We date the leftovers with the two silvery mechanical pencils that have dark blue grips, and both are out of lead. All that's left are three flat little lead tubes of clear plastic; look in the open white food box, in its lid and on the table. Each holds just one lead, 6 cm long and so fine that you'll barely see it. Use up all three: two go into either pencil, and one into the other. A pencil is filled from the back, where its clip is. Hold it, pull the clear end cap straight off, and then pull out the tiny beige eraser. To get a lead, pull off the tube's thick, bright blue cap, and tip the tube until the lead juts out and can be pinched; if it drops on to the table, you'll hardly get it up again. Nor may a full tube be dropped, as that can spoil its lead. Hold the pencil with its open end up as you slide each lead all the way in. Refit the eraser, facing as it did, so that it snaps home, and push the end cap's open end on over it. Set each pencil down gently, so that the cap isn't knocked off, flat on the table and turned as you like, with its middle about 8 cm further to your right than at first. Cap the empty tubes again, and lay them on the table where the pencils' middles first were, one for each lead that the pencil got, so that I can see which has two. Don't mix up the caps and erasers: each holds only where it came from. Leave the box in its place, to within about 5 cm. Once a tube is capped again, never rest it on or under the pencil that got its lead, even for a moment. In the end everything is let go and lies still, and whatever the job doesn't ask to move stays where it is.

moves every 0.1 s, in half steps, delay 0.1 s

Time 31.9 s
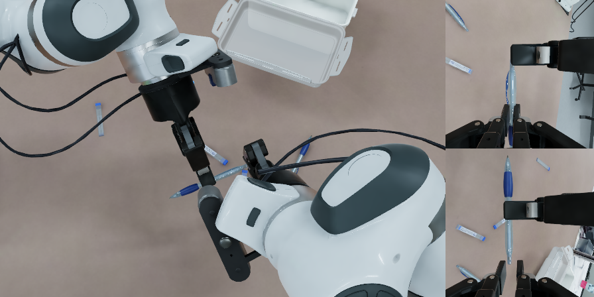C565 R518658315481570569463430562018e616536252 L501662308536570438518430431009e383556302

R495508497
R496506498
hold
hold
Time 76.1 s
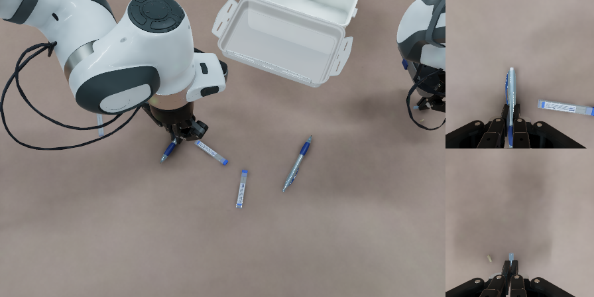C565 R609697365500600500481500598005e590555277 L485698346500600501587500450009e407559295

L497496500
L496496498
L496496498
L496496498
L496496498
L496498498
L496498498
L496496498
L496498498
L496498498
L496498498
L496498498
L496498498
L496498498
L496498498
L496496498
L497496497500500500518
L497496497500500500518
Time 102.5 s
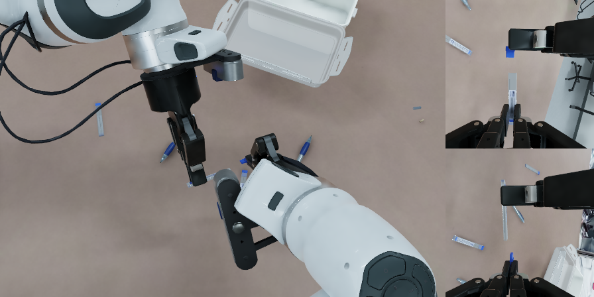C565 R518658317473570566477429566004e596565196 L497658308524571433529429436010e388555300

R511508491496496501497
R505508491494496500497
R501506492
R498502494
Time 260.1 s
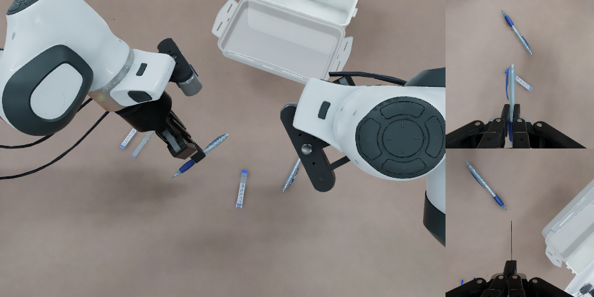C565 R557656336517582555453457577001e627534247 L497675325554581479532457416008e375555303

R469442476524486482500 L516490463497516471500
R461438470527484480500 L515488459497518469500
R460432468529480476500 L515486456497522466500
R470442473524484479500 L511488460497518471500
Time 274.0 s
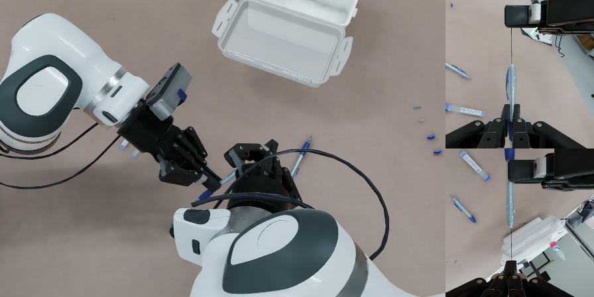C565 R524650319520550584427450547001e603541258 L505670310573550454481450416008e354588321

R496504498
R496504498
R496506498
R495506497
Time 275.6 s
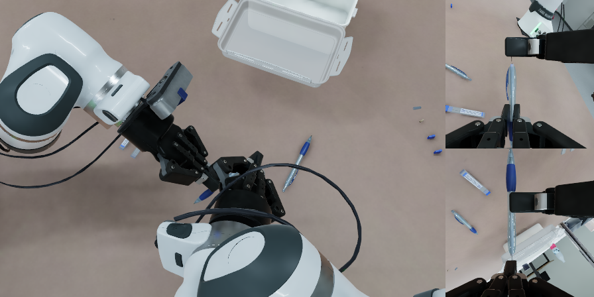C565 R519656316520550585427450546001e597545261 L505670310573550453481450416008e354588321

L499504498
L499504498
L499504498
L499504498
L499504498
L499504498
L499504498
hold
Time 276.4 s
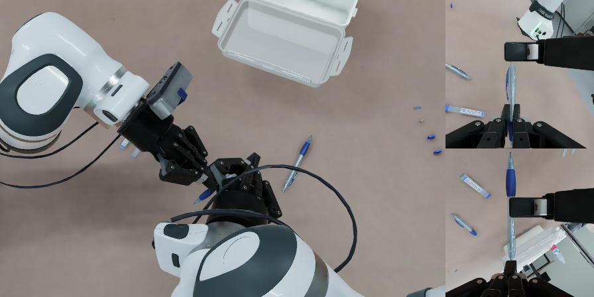C565 R518657316520550584427450547001e596546262 L505670310573550453481450416008e354588321

hold
hold
R500498500500500500514
R500498500500500500512
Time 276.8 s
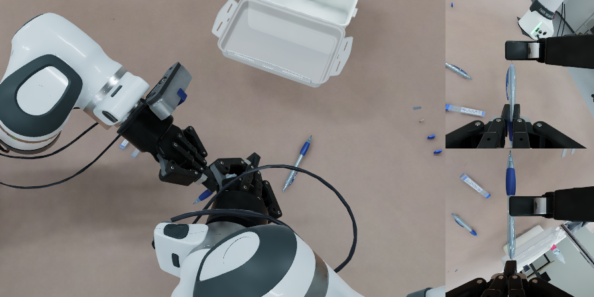C565 R518657316520550584427450547001e596546262 L505670310573551454481450416008e354588321

R500498500500500500512
hold
hold
hold
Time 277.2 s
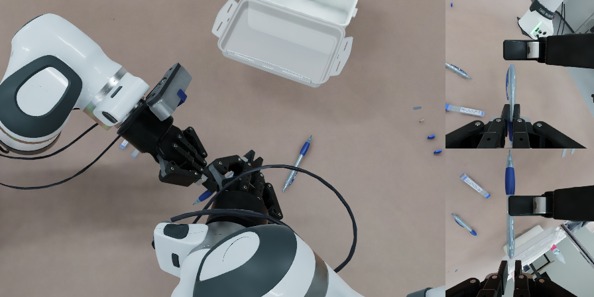C565 R518657316520550584427450547013e596546262 L504670310573550454481450416008e354588321

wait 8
R518482506
R537464513
R564462527491504505505
R591466536485508510505
R596478534481508511505
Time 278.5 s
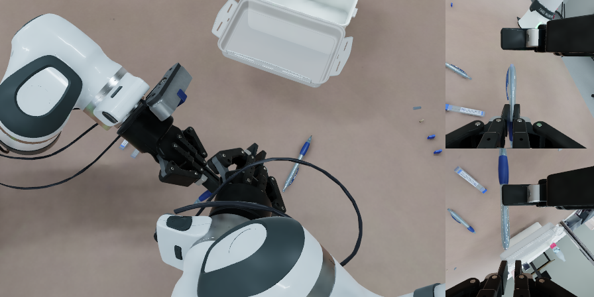C565 R520654319520551584428449548015e599544261 L505670310573550454481450416008e354588321

R605492535476512515500
R608506529471514519500
R599516524471514519500
R600518526473514520500 L500496500497500505500
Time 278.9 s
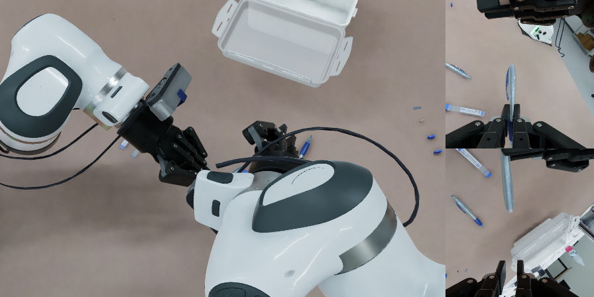C565 R532653325521561576436449558018e610539257 L505670310573550454481450416008e354588321

R600520526471516522500 L497494500495500512500
R592520522473514520500 L497492500493500514500
R593518524471514522500 L494488500493500519500
R594520525470512520500 L491484502492502525500
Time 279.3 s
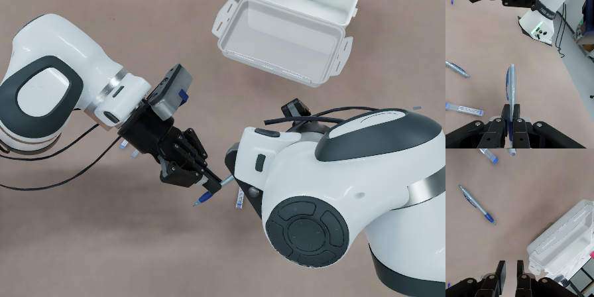C565 R544657331520573566446452569018e618536253 L505670310572551453483448417008e355587321

R596520524470512520500 L491482502492502528500
R598520527471510519500 L490480503492502528500
R597522525471508519500 L490480503492502528500
R597524525470504517500 L490482503492502528500
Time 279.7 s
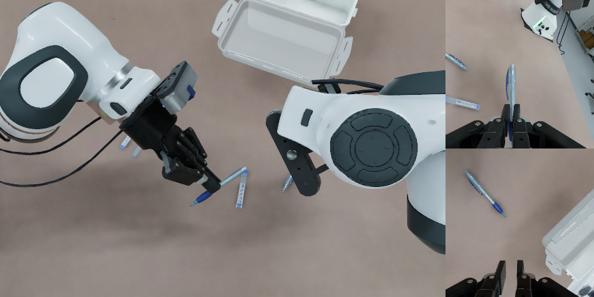C565 R556661337517583553455458579018e623534251 L504669309567556451488442419008e357582319

R575518515478502514500 L491484505494502521500
R575518515479500512500 L493484504494502521500
R575520515478498511500 L491482502492502522500
R584522519475496513500 L491482502491502523500
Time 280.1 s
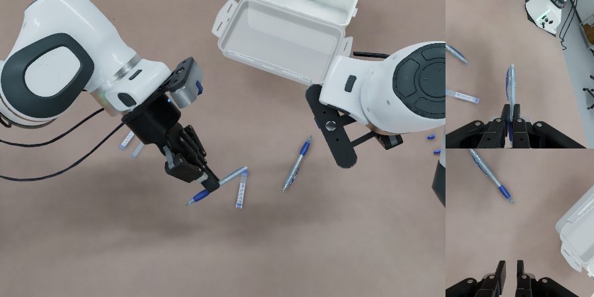C565 R568665342513590542458467584018e627534252 L503668309561560449494439421008e361576317

R571516516481496511500 L493484504493500519500
R571518519482494510500 L491482505494500521500
R572522518479492510500 L490484503492500522500
R578528521475488508500 L488484505492502525500
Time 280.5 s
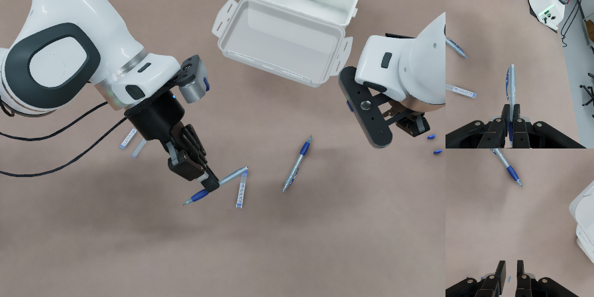C565 R577667346509594533457474586018e629534253 L503666309557563447498437423008e363573316

R565524518480490507500 L490486506492502522500
R563530523481490505500 L491486508492500522500
R565538524478488505500 L491486508492500522500
R573544528475486505500 L488486507491500523500
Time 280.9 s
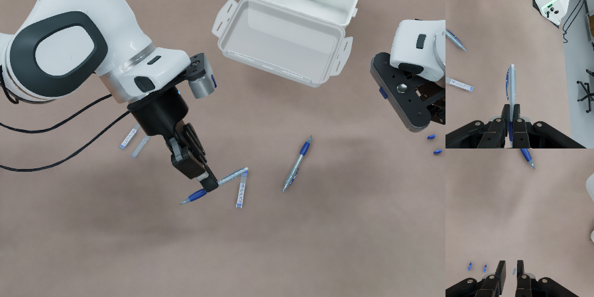C565 R589670350505597522452483586018e631534256 L503665308551565444504433425008e367569314

R560538528480490504500 L489488509494500521500
R564540535479490502500 L489486509494500521500
R563542538479490502500 L488486507492500522500
R572544542476488502500 L487484506491502523500
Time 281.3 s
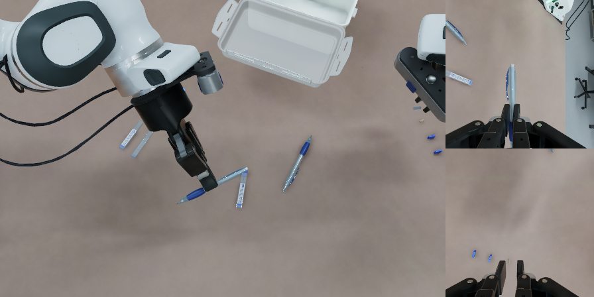C565 R599675353502599512446491584018e630535261 L502664308546568442510432428008e369567313

R558538538480490501500 L488486507493502519500
R544548531484494500500 L492488509496500514500
R526556522488496502500 L492490509498500510500
R516560516490498503500 L491492508496500508500
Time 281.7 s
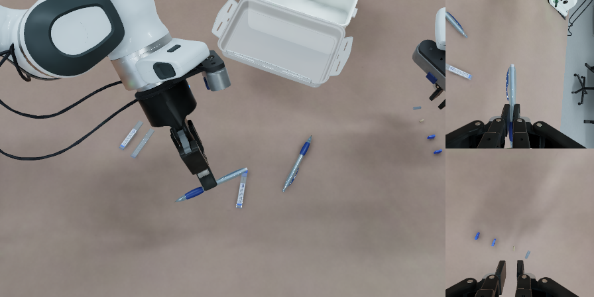C565 R608679357501600504442498581018e628537268 L502663308541569440514431429008e372565312

R514552514491498502500 L488492507498500507500
R511546517 L490492506497500505500
R506540516 L492494506
R502536514 L494496505
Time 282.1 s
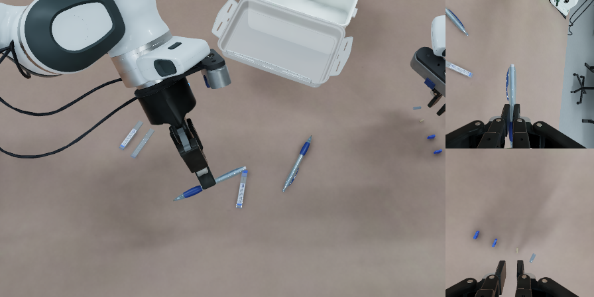C565 R610686357502600499440501580018e626539274 L501662308540569440515430430008e373565311

R499532511
R499532511
R499530511
R501530510
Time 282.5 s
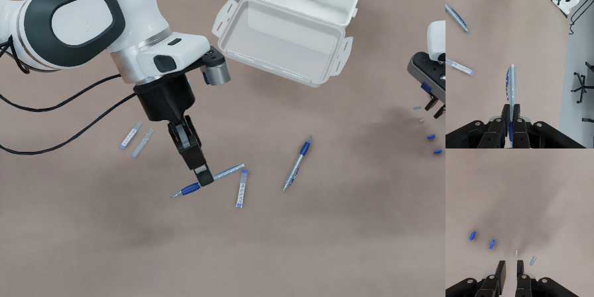C565 R610689357502600499440502580018e625540277 L500662309539570440516431430008e373563310

R501526510
R501520510
R501516510
R499512511
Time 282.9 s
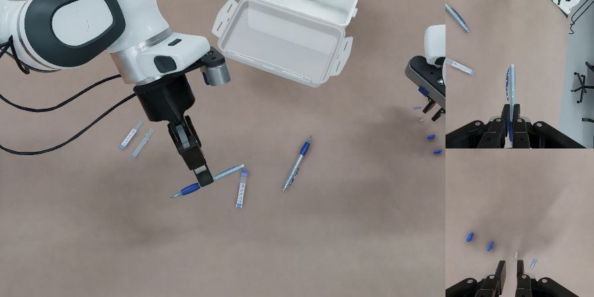C565 R610692357502600499440502580018e624541278 L500662309538570440516431430008e373563310

R501510510
R501510510
R502508506
R500506503
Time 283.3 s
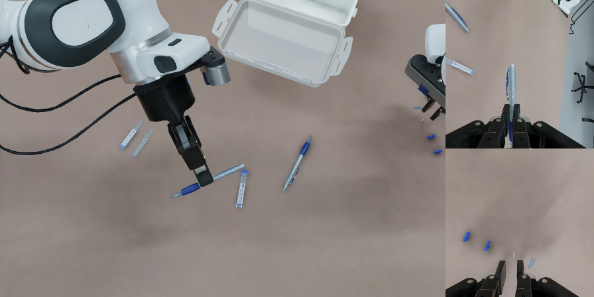C565 R610692358500600499441501580018e624542279 L500662309538570440516431430008e373563310

hold
hold
hold
R500496500
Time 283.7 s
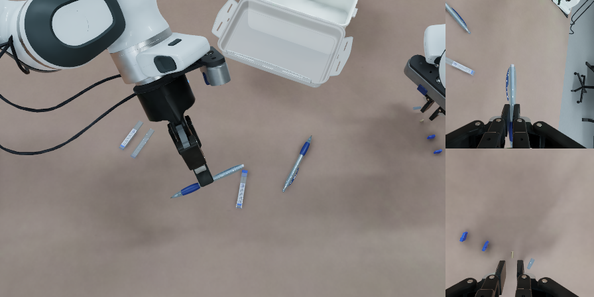C565 R610693359500600499441501581018e624542281 L500662309538570440516430430008e373563310

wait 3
R500496497
R500496497
R500496497
hold
R500496497
hold
R500498497
hold
R500498497
hold
hold
R502504496500506500500
R502512496500512500500
R502520496500516500500
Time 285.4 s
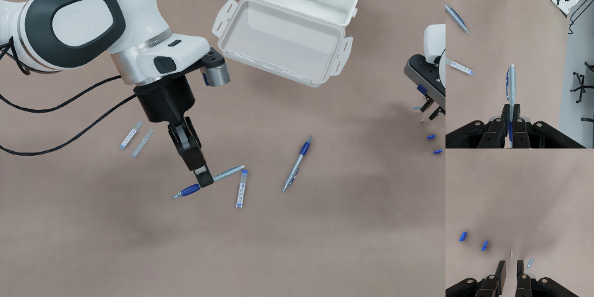C565 R610693359500600499441501581018e624542281 L500662309539569439516430430008e373564310

R503526497500516500500
R503526497502512499500
R504528499502508499500
R504530499
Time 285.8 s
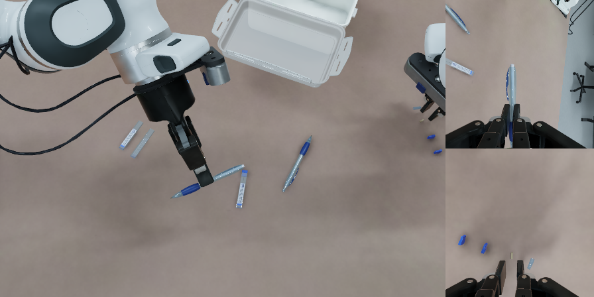C565 R610694359499600499445500584018e623542281 L500662309539569439516430430008e373564310

R502530499
R502528499
R500526500
R500524500
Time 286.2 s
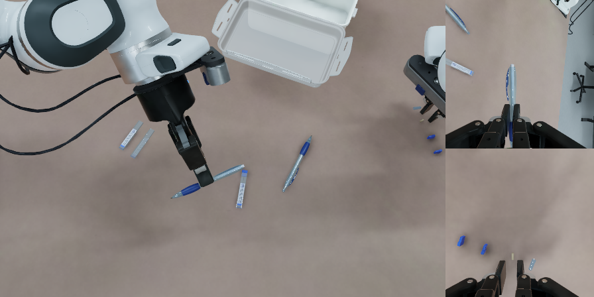C565 R610695358500600499446500584018e623543281 L500662309539569439516430430008e373564310

R500524500
R500524500
R500524500
R500524500
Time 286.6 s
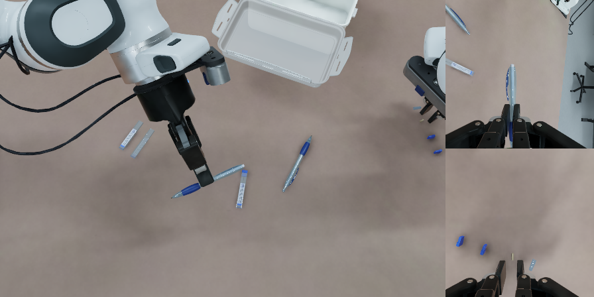C565 R610696358500600500446500584018e623543282 L500662309539569439516430430008e373564310

R498520501
R498518501
R497516503
R497514503
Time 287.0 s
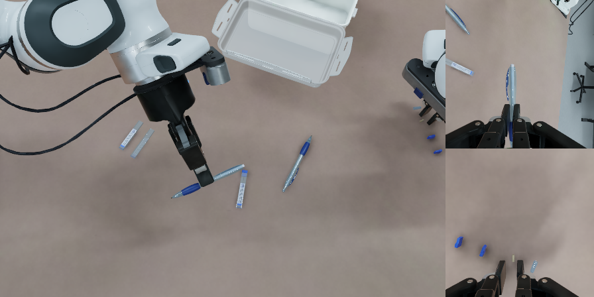C565 R611697358500600500446500584018e622543283 L500662309539569439516430430008e373564310

R497516503
R497516503
R498516501
R498516501
R498516501
R498514501
R500514503
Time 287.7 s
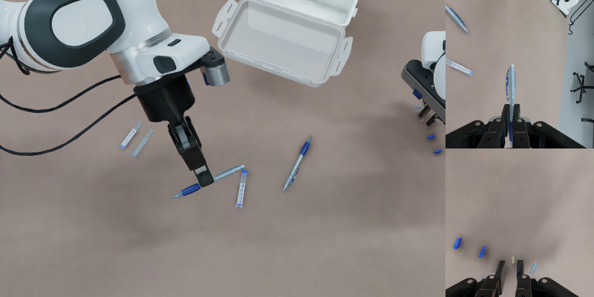C565 R610698358500600500446500584018e622544283 L500662309539569439516430430008e373564310

R500512503
R500508503
R500500500
hold
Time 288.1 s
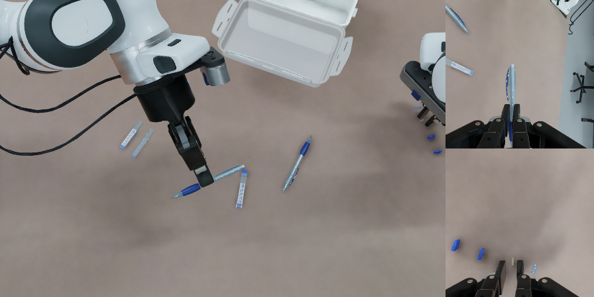C565 R610699358500600500447500585018e622544284 L500662309539569439516430430008e373564310

hold
hold
R501500502
R501498504
R501498504
R501498504
R501498504
R501498504
R501498504
R501498504
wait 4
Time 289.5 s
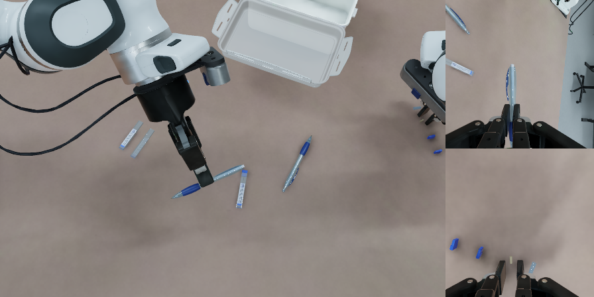C565 R610698359500600500447500585018e622544284 L500662309539569439516430430008e373564310

R502502499
R502504499
R502504499
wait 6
R500504500
R500504500
R500504500
R500504500
R500504500
R500504500
R500504500
R500504500
R500504500
R500504500
R500504500
R500502500500498500490
R500500500500498500490
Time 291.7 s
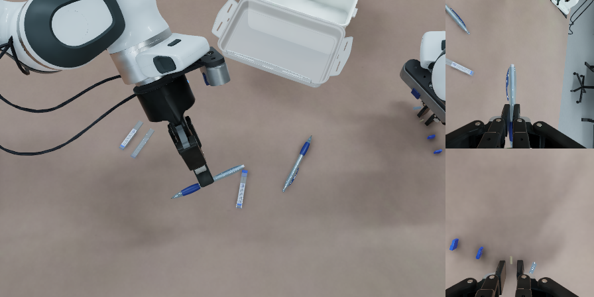C565 R610699359500600500448500585018e622544284 L500662309539569439516430430008e373564310

R500500500500498500485
R503500497500498500494
R502500496499498498495
R502500496
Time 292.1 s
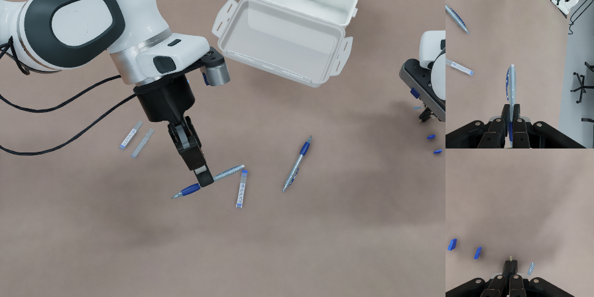C565 R610699359500600500447500585003e622544284 L500662309539569439516430430008e373564310

R503500495
R502500496
R502500496
R502500496
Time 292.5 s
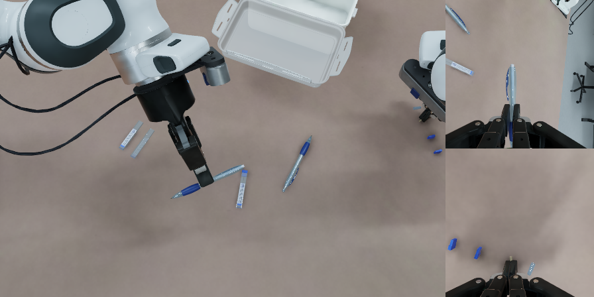C565 R610699359500600500447500585003e622544285 L500662309539569439516430430008e373564310

R502500496
R502500496
R502474496
R502450496
R476420487508506501498
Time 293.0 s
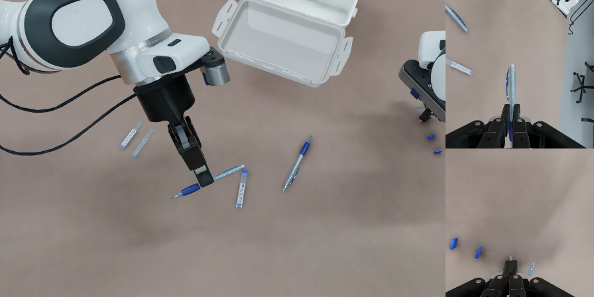C565 R610699359501600499446501584003e622544284 L500662309539569439516430430008e373564310

R449392480518510500498
R425386469527514501498
R412392451530514501498
R411404441530516501498
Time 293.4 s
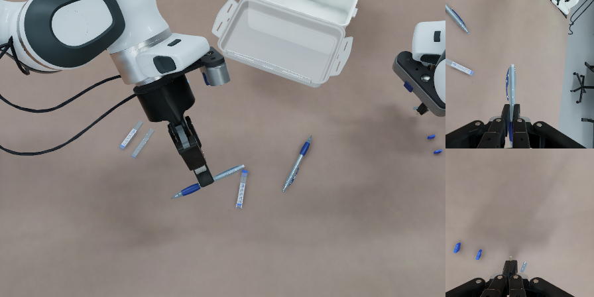C565 R604690358504600504448498586003e623541277 L500662309539569439516430430008e373564310

R440430454524512503498
R441436458524512506498
R439438462526512507498
R427432462529514507498
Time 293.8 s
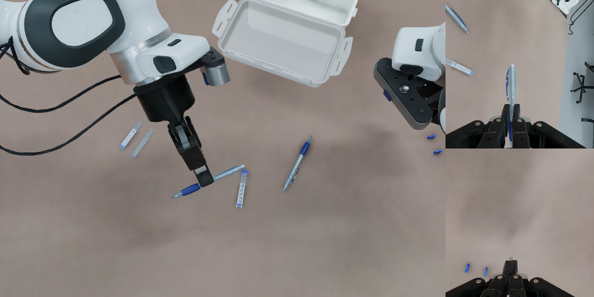C565 R594682353507599514452491587003e625537267 L500662309539569439516430430008e373564310

R436442465524510506498
R431438461522510508498
R431434461525510508498
R424428457528512505498
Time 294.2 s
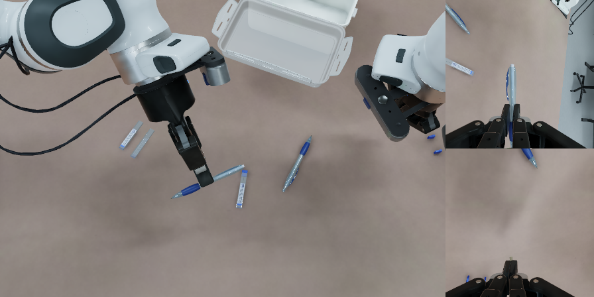C565 R585677349508597524456482588003e626535262 L500662309539569439516430430008e373564310

R441438461522510505498
R440438456522508508498
R437436456525506508498
R429434453528506508498
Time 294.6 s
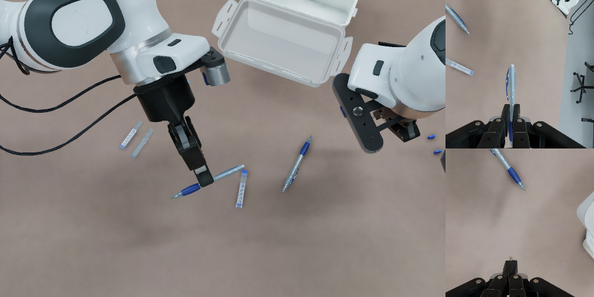C565 R575672345509594533459473587003e627534257 L500662309539569439516430430008e373564310

R446444457522506508498
R441444455522502510498
R437444456526500512498
R428442451530498514498
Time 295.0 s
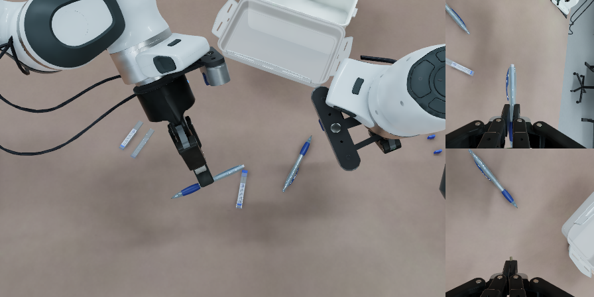C565 R567667341509591541461465585003e627534253 L500662309539569439516430430008e373564310

R443450457523498512498
R440450454523494515498
R436450455525492518498
R429450450530490520498
